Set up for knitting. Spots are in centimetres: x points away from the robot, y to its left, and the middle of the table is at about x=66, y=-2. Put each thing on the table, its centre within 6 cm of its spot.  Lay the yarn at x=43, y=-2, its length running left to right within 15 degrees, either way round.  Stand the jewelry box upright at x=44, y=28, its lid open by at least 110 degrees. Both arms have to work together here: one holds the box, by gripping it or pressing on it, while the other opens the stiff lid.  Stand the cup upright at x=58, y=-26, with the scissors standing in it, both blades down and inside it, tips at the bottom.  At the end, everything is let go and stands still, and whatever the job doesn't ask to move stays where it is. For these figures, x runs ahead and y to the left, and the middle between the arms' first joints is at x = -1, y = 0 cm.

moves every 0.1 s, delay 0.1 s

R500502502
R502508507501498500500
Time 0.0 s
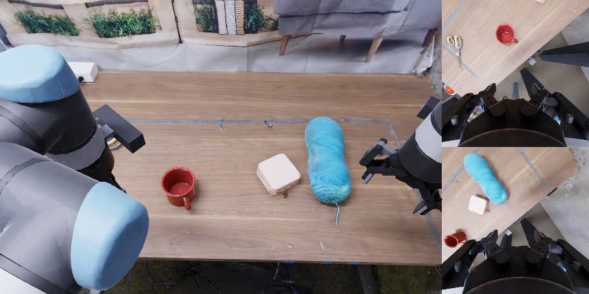C554 R575619316502600502575500433085 L448623315499600498574500433085

R504516515502495500500
R505528523504492500500
R507539532505489499500
R507550538507486499500
R507559542508483498500
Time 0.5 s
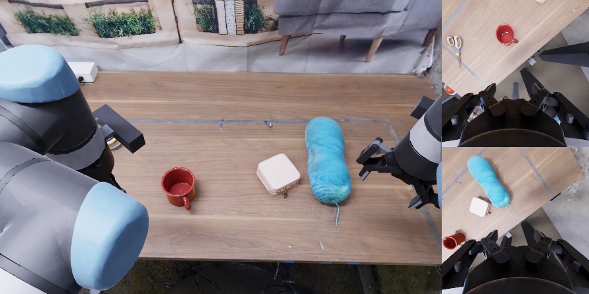C554 R576624321503600505578501438085 L448623315499600498574500433085

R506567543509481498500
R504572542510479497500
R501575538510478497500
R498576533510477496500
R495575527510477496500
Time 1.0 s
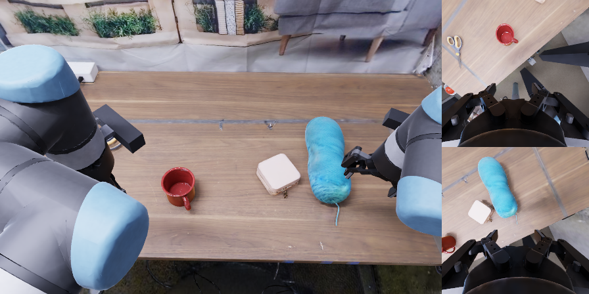C554 R579643334503599516589504454085 L448623315499600498574500433085

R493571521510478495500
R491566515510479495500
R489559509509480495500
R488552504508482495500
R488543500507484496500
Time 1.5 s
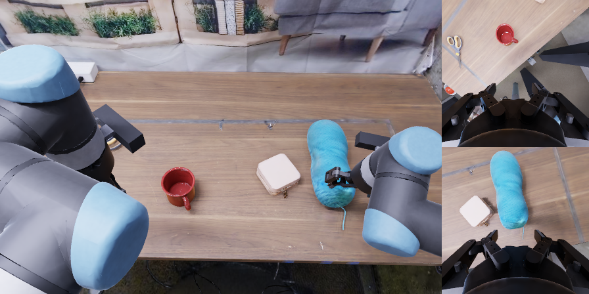C554 R578662341504596527596503474085 L448623315499600498574500433085

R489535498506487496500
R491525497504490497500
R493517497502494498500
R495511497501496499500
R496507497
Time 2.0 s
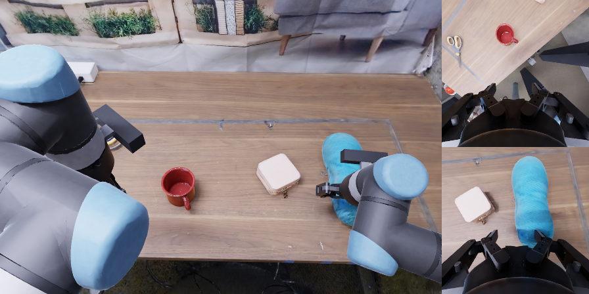C554 R575672342504594534599500488085 L448623315499600498574500433085

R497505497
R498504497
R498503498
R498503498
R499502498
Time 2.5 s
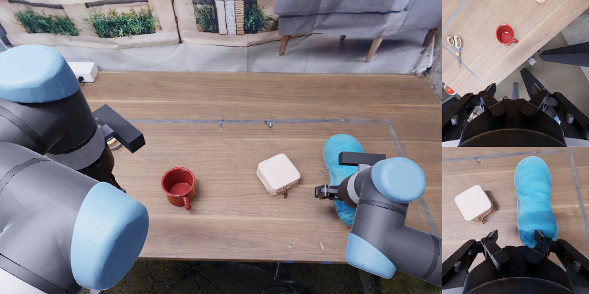C554 R575674341504594534599500490085 L448623315499600498574500433085

R499502498
R499502499
R499502499
R499502499
R499501499
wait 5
R499496497
R500490495
R504483488
R508478482
R512482479
R515488479
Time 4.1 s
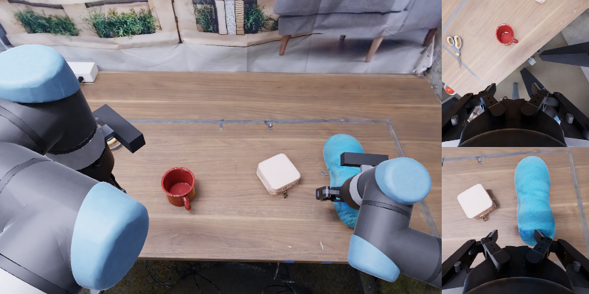C554 R575671339503594534600500490085 L448623315499600498574500433085

R516495479
R517499480
R517501481
R516502483
R515503485
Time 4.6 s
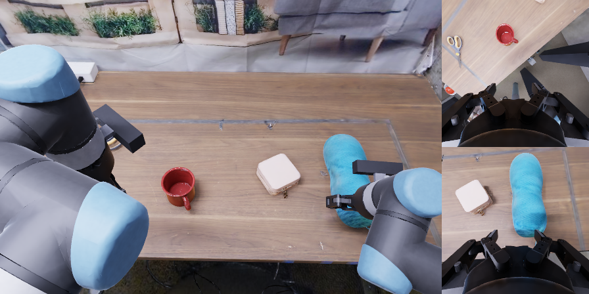C554 R579669332503594534600500490085 L448623315499600498574500433085

R514504486
R514504487500499500500
R513504488
R512504489
R511504491499499500500
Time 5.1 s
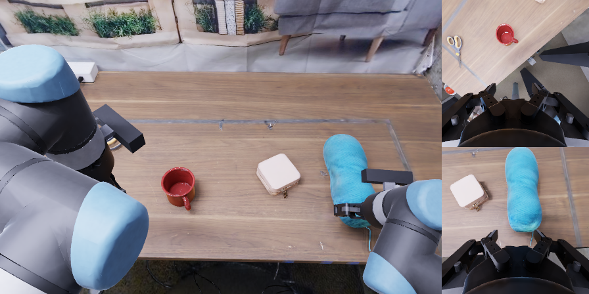C554 R582670328503594534600500491085 L448623315499600498574500433085

R510503492
R510503492
R509503493
R507502495
R507502495500499500500
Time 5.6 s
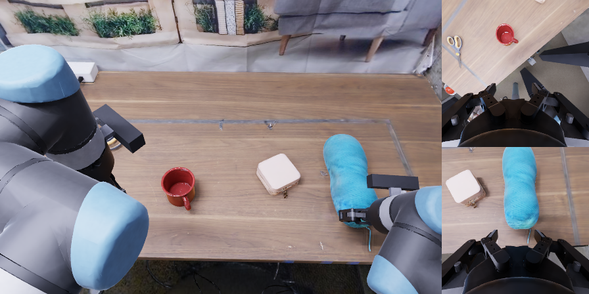C554 R585672325503594533600500492085 L448623315499600498574500433085

R506502496
R506502496
R506502497499499500500
R506502497
R506502497
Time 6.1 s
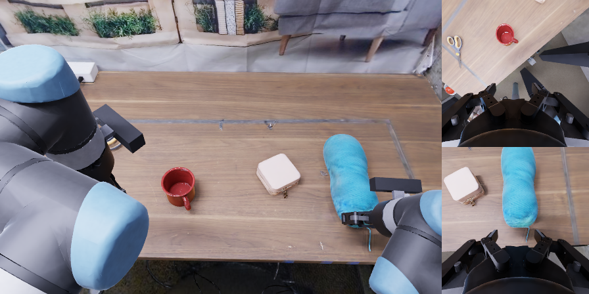C554 R586672324502594533600500493085 L448623315499600498574500433085

R505502498
R505502498499499500500
R505502498
R505502498
R505502498
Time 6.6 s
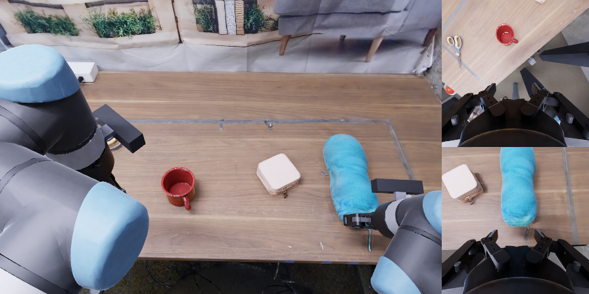C554 R587673324502595532600500494085 L448623315499600498574500433085

R505502498
R505502498500499500500
R505502498
R505502498
R504502498
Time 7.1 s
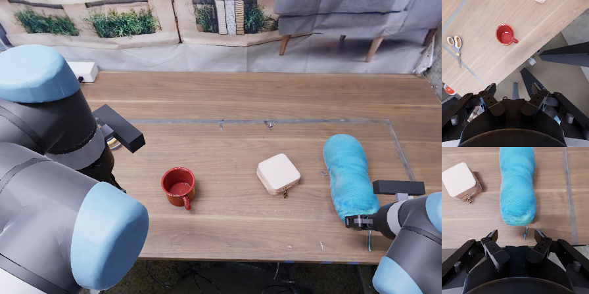C554 R588674323501595531600500495085 L448623315499600498574500433085

R503501498
R503501499
R502500499
R502500499
R502500500
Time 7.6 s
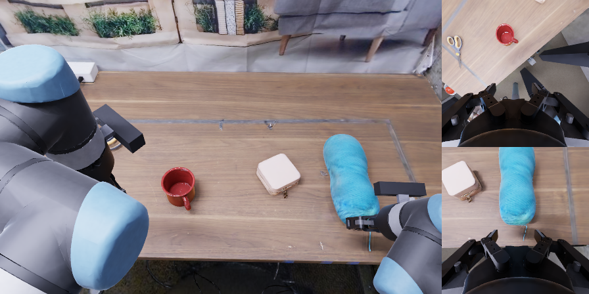C554 R589674322501595531600501495085 L448623315499600498574500433085

hold
R502500500
R502500500
R502500500
R502500500
R502499500
R502499500
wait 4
L501499501
L505497506500503499500
L511494512500507499500
L519490521500511498500
L528486531500516496500
L538483540500521495500
L547481549500526494500
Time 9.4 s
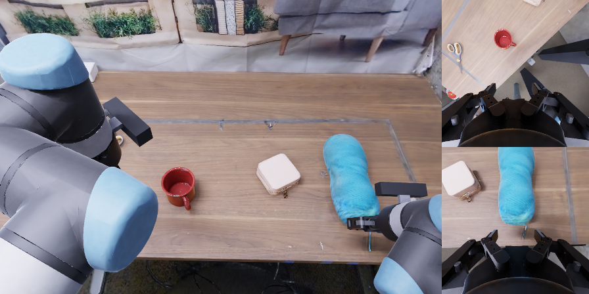C554 R589674322501595531600500495085 L450622318500600498570499429085

L556480558500530493500
L565480565501534492500
L574482572501537491500
L582485577502541491500
L590490581502543490500
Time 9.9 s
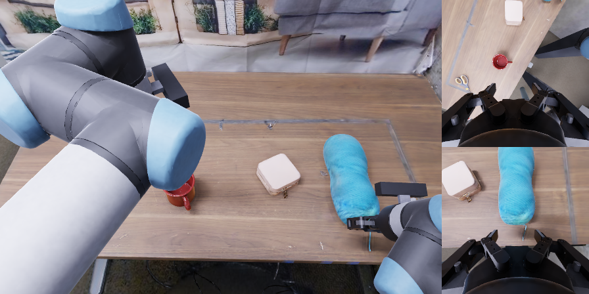C554 R589674322501595531600500495085 L468616336506600496542494410085

L597495584503546489500
L577498565503536491500
L582503566503537491500
L588509567504539490500
L599516572505544489500
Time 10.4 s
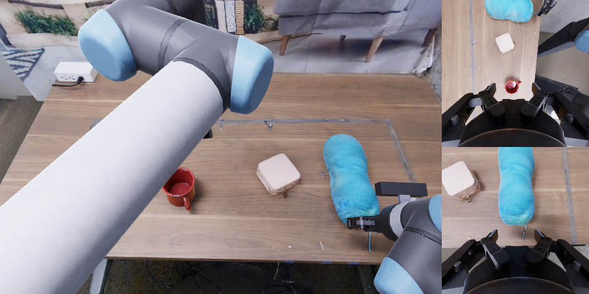C554 R589674322501595531600500495085 L491615356514599494504494400085

L609524576506548487500
L587521558505538490500
L590528557506539489500
L594534555507540489500
L603543556508543487500
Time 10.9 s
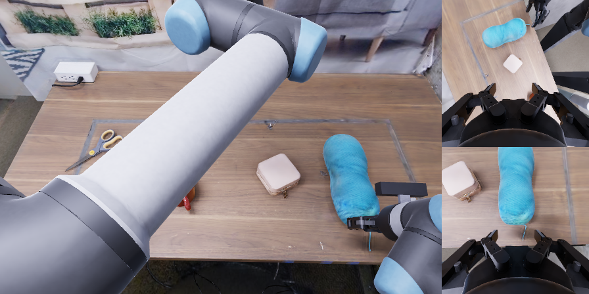C554 R589674322501595531600500495085 L519620376521597491462500408085

L609551555509546486500
L586542541507536489500
L585547537507536489500
L585551533508536488500
L589558531508538487500
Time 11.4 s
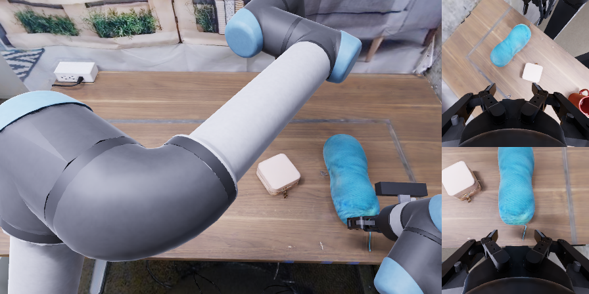C554 R589674322501595531600500495085 L550634391529595487426514435085

L591563529509540487500
L588566524510539487500
L582566519510537487500
L574563514509534488500
L566559509508531488500
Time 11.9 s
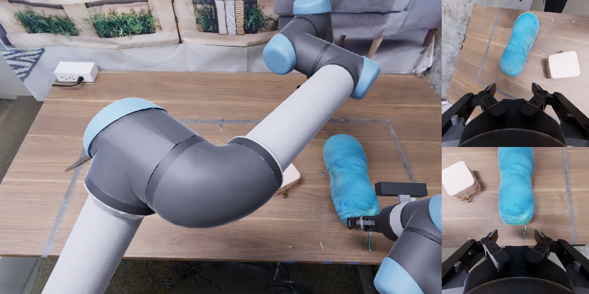C554 R589674322501595531600500495085 L576653399535592482409529470085

L557553506507527490500
L547545503506522491500
L537537502505517493500
L527527501504512495500
L518517500503508496500
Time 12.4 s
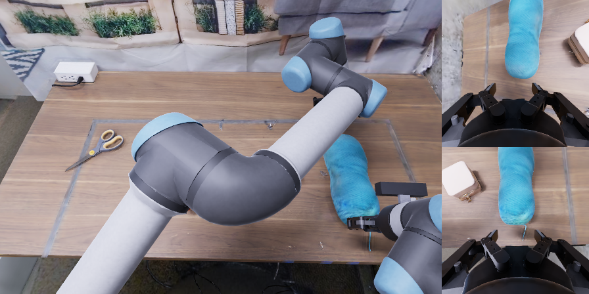C554 R589674322501595531600500495085 L592668401539589478408540497085

L511510500502505498500
L507505500501503499500
L504503500
L503501500
L502501500
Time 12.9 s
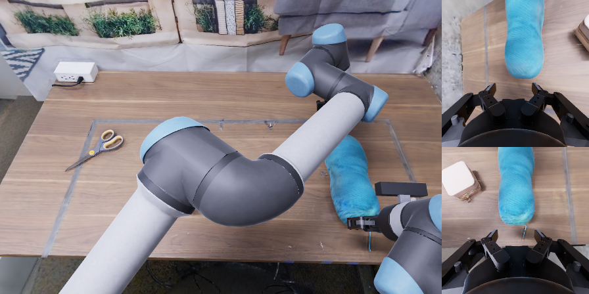C554 R589674322501595531600500495085 L595671401540589478409542503085

L502501500
L502501500
L502501500
L502501499
hold
hold
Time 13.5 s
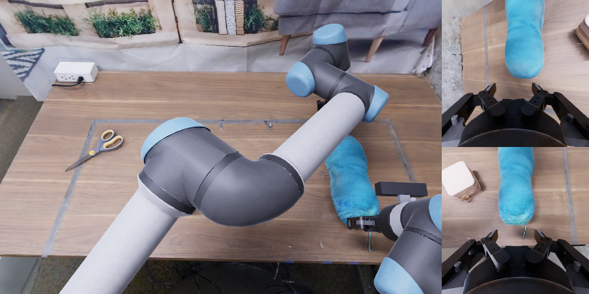C554 R589674322501595531600500495085 L595671401540589478409542503085

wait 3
R500504501 L500504500
R500508502 L500508499
R500513503499499500500 L500514498
R500517504 L499520497
R500520504 L499525496
R500520504 L499526496
R500521504 L499527496
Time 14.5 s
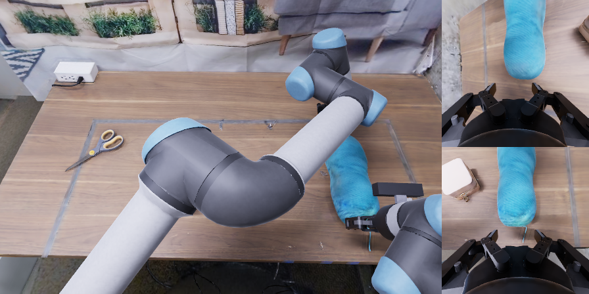C554 R590677324501595531600500496085 L596674401541589478409542503085

R500522504 L499527496
R500522504 L499528495
R500523503 L498528495
R500518502 L498523496
R500518502 L498523496
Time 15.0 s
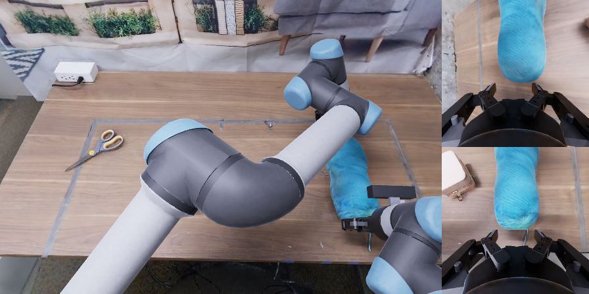C554 R590684325501595531600500496085 L596681400541589478409542503085

R500518502 L498524496
R500519503 L498525496
R500517502 L498522496
R500513502 L498517496
R500508502 L498512495
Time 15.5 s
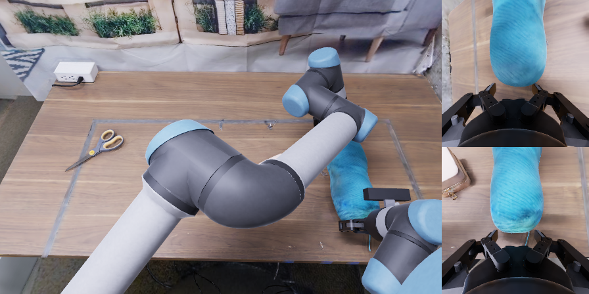C554 R590689326501595531600500496085 L596687399541589478409542503085

R500505504 L498508493
R500503507 L498506491
R500501510 L498504489
R500501512 L499501487
R500500510 L499499490
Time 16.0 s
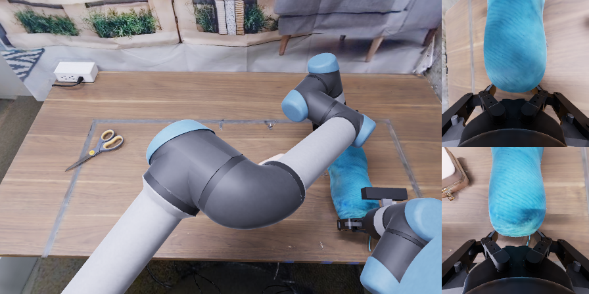C554 R590690328501595531600501496085 L596690397540589478409542503085

R501500509 L499497490
R501499509 L499496491
R501499507 L499495493
R501498505 L499495494
R501492504 L500490495
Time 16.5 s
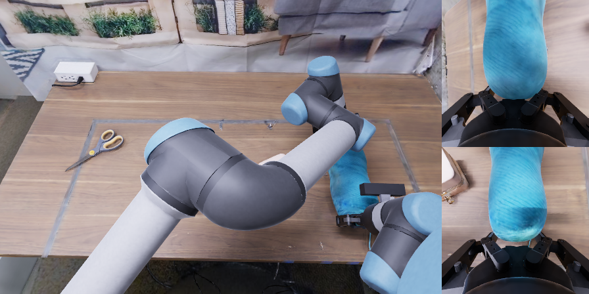C554 R590690330501595530600501496085 L595690395540589478409542503085

R501487503 L500485495
R501481503 L501480495
R501476503 L501476495
R501480503 L501479496
R501484503 L501483496
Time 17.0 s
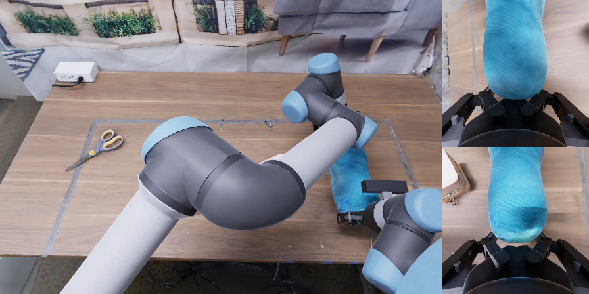C554 R590687330501595530600501496085 L595687395540589478409542503085

R501489503 L502487497
R501493503 L502490497
R501495503 L503492497
R501496503 L503492498
R501496503 L503493498
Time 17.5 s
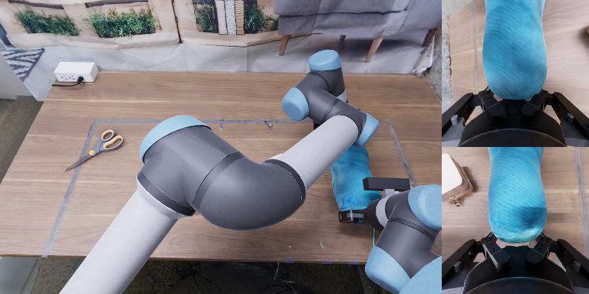C554 R590685330501595530600501496085 L594685394540589478409541503085

R501496503 L503493498
R500494502501498499500 L498490496500499499500
R499491502501496499500 L494488495500498499500
R497484499501491499500 L481480492500493499500
R495477497501487500500 L469475490500489499500
R495476496502486500500 L467475489500488500500
R495477497502487500500 L468477489500488500500
R496480498502489500500 L472480490500489500500
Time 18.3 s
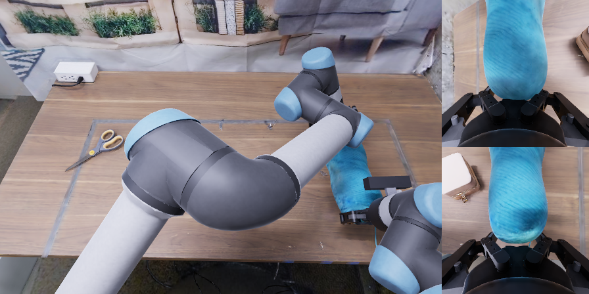C554 R589682329499596529600500503085 L590681393542589481409542497085

R496482499502490500500 L475483490499491500500
R497484499501491500500 L477484491499491500500
R497486500501492500500 L480486492499493500500
R497487500501492500500 L480488491499493500500
R497489500501492500500 L480489491499493500500
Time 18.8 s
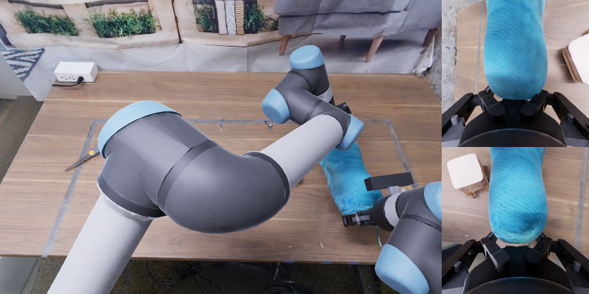C554 R588677328495595529599500514085 L581676391544589486410542487085

R497489500502492500500 L479490490500492500500
R497490500502492500500 L478490490500492500500
R496490500502491500500 L478490490500491500500
R497490501501492500500 L480491491499492500500
R496492501501492500500 L479493490499492500500
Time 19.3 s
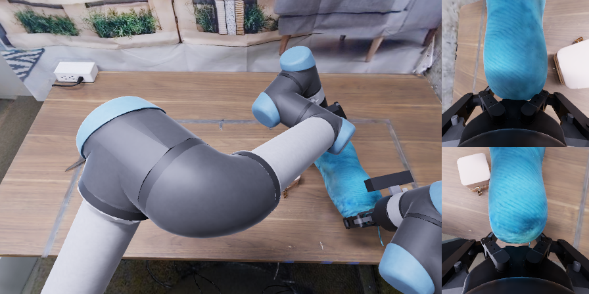C554 R586675327493595529598500522085 L575673390545589490412542480085

R496493501501492500500 L479494490499492500500
R496494501501491500500 L478495489499492500500
R496494501502491500500 L477495489500492500500
R495495501502491500500 L477496488500492500500
R496495501502491500500 L478496489500492500500
